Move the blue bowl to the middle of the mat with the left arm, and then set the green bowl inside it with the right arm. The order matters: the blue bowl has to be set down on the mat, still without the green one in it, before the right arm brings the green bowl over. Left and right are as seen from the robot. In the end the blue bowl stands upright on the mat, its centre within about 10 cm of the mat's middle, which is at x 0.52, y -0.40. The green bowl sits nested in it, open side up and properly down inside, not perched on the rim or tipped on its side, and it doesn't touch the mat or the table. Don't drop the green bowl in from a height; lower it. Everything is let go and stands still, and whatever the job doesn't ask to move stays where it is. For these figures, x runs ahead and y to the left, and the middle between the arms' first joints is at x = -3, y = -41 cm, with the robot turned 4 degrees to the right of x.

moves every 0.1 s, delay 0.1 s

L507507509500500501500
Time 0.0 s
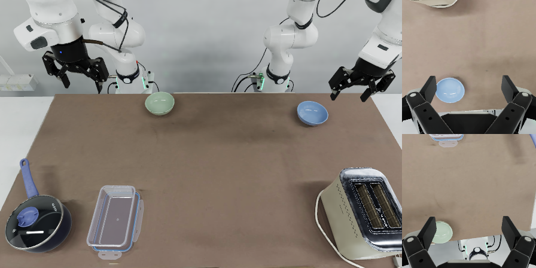C554 R419624377490600499401490507087e408588490 L608633375496600499400496503088e608588493

L515514518500499503500
L528525533500499505495
L537533547499499507495
L542539559497498508492
L543542566497498509500
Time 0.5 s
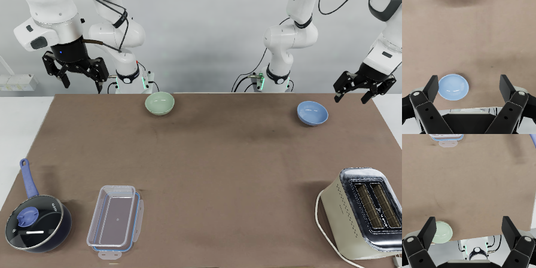C554 R419624377490600499401490507087e408588490 L619642384493600502400493501083e609587500

L540546569496498510493
L537548569496498510500
L535550566496498511493
L533552563496498511500
L531554560495497510493
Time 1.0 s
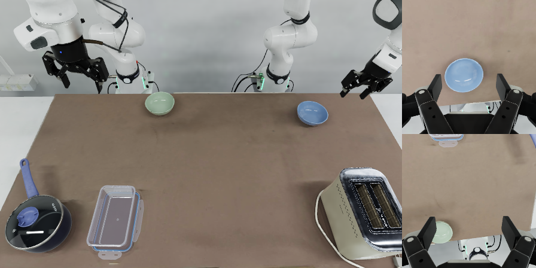C554 R419624377490600499401490507087e408588490 L637661408482598503402482497073e610586518

L530555557495497510495
L525558554495497510493
L522559551495498510500
L515558543495498509494
L509556535495498508500
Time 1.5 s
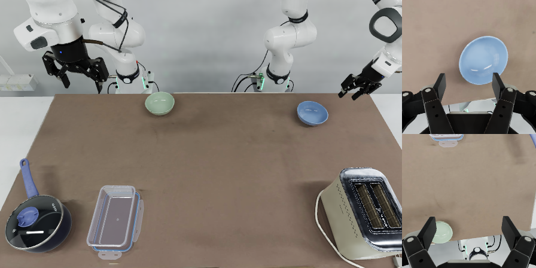C554 R419624377490600499401490507087e408588490 L651684429471596502404471493066e611587526

L500549523495498507495
L494543514496498506500
L492531505496498504500
L494524500497499502500
L497514497497500501500
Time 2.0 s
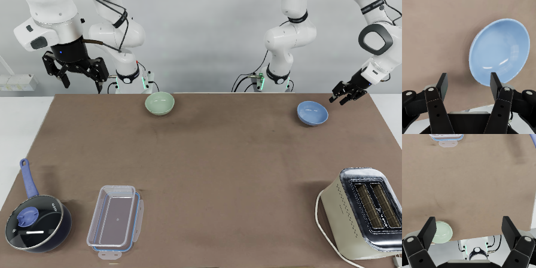C554 R419624377490600499401490507087e408588490 L650700436465594500407465492061e612587527

L499508495
L500504494497500501500
L501503494
L501503494
L500503495
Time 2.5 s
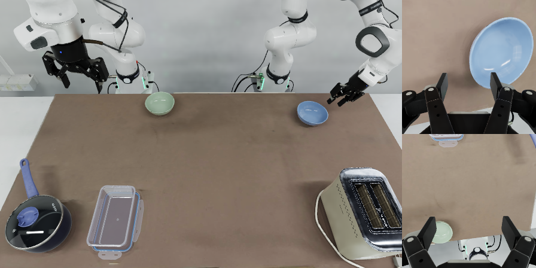C554 R419624377490600499401490507087e408588490 L649701436465594499407465492061e612587527

L501503496
L501502498
hold
hold
hold
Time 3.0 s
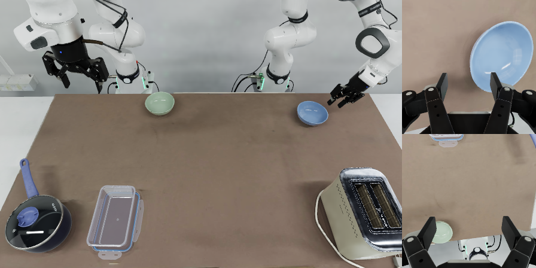C554 R419624377490600499401490507087e408588490 L650702435464593497407464493061e612587526

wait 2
L496509499
L492519499
L488530499
L485537500
L487532500
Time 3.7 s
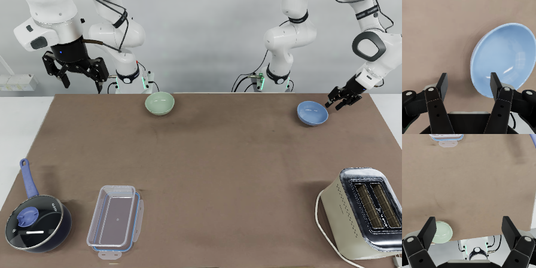C554 R419624377490600499401490507087e408588490 L647708435464593496407464493061e613587524

L489525500
L494514500
L496506499
L498502499500500500460
L498500499500500500460
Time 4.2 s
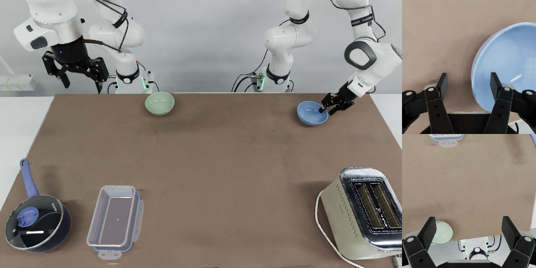C554 R419624377490600499401490507087e408588490 L645715435464593497407464492060e614586520

L498500499500500500460
L498500499500500500460
L498500499500500500473
L498500499500500500480
L499500500500500500495
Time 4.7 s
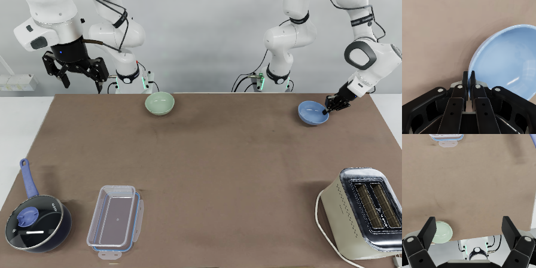C554 R419624377490600499401490507087e408588490 L645715435464593497407464492005e614586521

L499500500500500500495
L499500500500500500495
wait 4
L499489500
L499477500
L499464500
L499452501
L500457503
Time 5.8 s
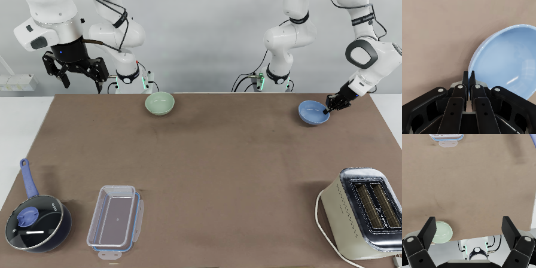C554 R419624377490600499401490507087e408588490 L644710433463593496407463493005e614586522

L501468506
L503480509502499498495
L503487511503499498495
L503490511504500498495
L503490511504500498495
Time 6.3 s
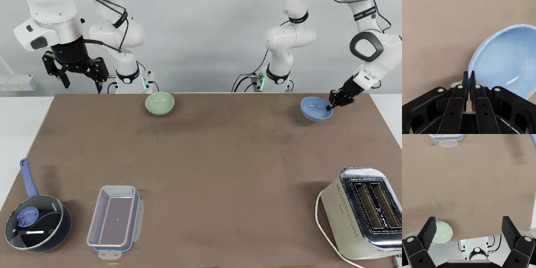C554 R419624377490600499401490507087e408588490 L644705433463593495408462494005e612587526

L503490508503499498495
L502491504
L501494502
L500498501
hold
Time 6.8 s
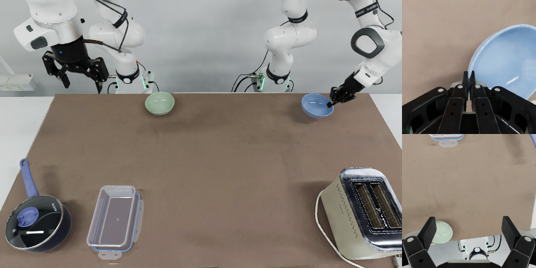C554 R419624377490600499401490507087e408588490 L645701435464593497407464492005e611587528

L500503500
L500503500
L500503500
L500503500
L500503500
L500503500
L500503500
L500503500
L500503500
L500503500
L500502499
L501502499
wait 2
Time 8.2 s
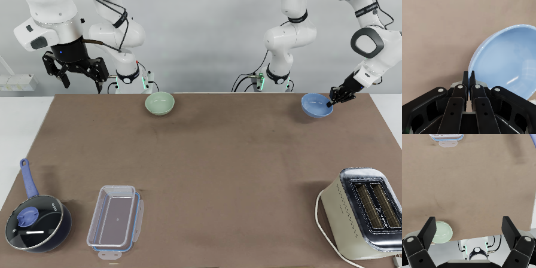C554 R419624377490600499401490507087e408588490 L644702435464593498407464492005e611587528

L501500498
L501499498
L501499498
L490498492
L478497486
L458496477
L442495469
L428494464
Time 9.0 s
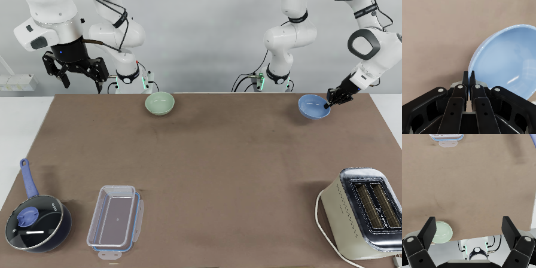C554 R419624377490600499401490507087e408588490 L636702430466594499406466493005e611587527

L422494463498499502495
L421495463498498502495
L422496463498498502495
R501508511500499498500 L423497463499498502495
R502517522500499496500 L424497461499498502495
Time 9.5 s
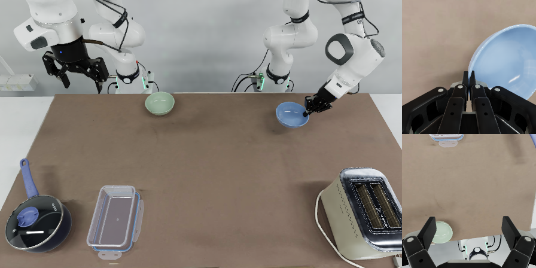C554 R419624377490600500401490507087e408587492 L607700417466594498406466495005e609587524

R504532540500498493495 L425496458500498502495
R504542558500497491495 L424496456500497503495
R503550573499497490492 L424497454501497503495
R503555582498496489500 L423498453501498503495
R504559585498496487493 L423499453501498503495
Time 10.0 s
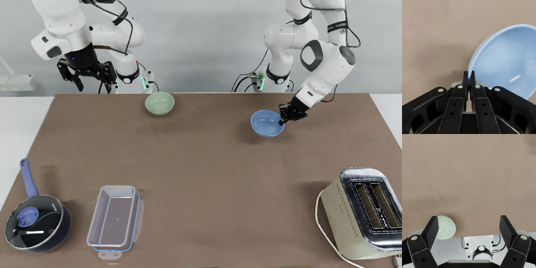C554 R422638391498600502400498504079e406586507 L579699404467594497406467495005e607586513

R504562585497496486500 L422499453501498503495
R506564582497496486492 L424500454501498503495
R508565578497496486500 L426501455501498504495
R511566575497496486493 L433505458501498503495
R513566571497496485500 L439509461501498503495
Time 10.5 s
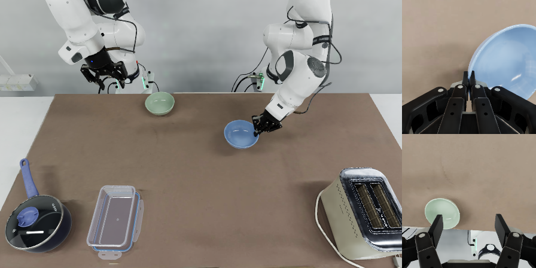C554 R424662418513599504401513500071e404588534 L551699390466594498406466495005e602588496

R515567567496496486494 L448515465500498502495
R517568563496496486500 L455520469
R518564554496497487494 L466524474
R519561546496497487500 L474526479
R518551533496498488495 L484524483
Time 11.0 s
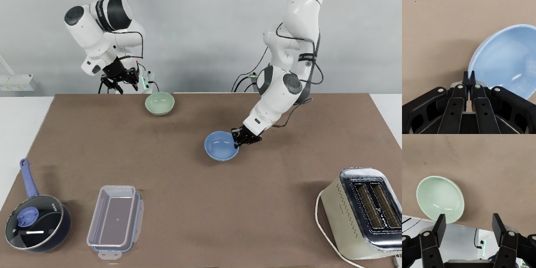C554 R429688439527596506404527496062e400594550 L535708382464593498407464494005e597593482

R517543523496498489500 L490521487
R514530513496498492500 L494515490
R512520508496499494500 L496509491
R509509504497499495500 L496502492
R507503502497500496500 L497500494
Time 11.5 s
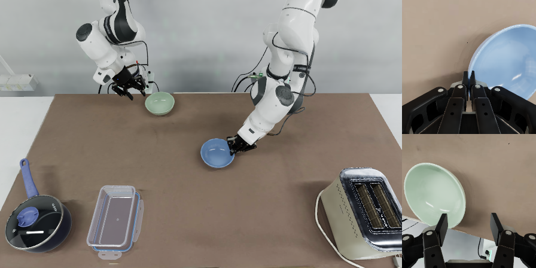C554 R433701445533594505406533494060e397596553 L533715380465594498407465493005e595596477

R505499500497500496500 L497500494
R505498500497500496500 L497500494
R504498500498500496500 L497500494
R504498501498500496500 L497500494
R503499501498500497500 L497500495
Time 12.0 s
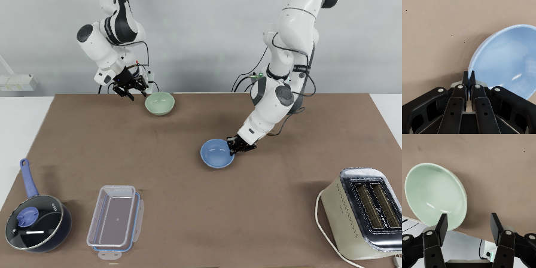C554 R433701445534594504406535494060e397596553 L533715379465593498407464493005e595596476

R502499501 L498500496
R502499502 L498500498
R501498502
hold
hold
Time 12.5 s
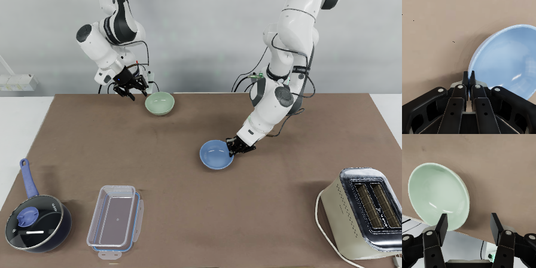C554 R434701445536593503407536493060e396596554 L532715378464593497407464493005e595597476

hold
hold
hold
hold
R504510500 L501500501500500500531
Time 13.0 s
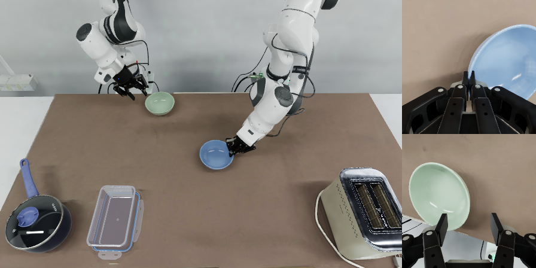C554 R434701446536593502407536493060e395597555 L532715378464593497407464493005e595597476

R508520501 L501500501500500500531
R512531501 L501500501500500500531
R514539501 L501500500500500500519
R512537500502498502500 L501500500500500500506
R509532499502498503500
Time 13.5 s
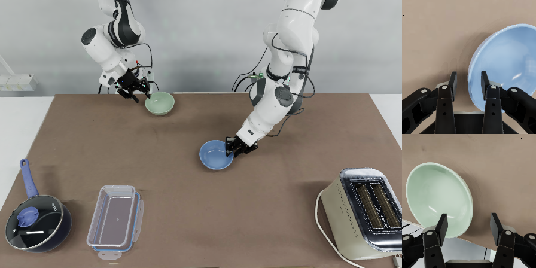C554 R438708447538592500408538494060e394596553 L532715378464593497407464493036e595597476

R505521497502498503500 L505490501500500500509
R502513496502498503500 L509480501500500500509
R501508496502498502460e514490482 L517468503500500500522
R501505495501498502460e515492485 L524456506501500500514
R500505495501498502460 L529450510501500500513
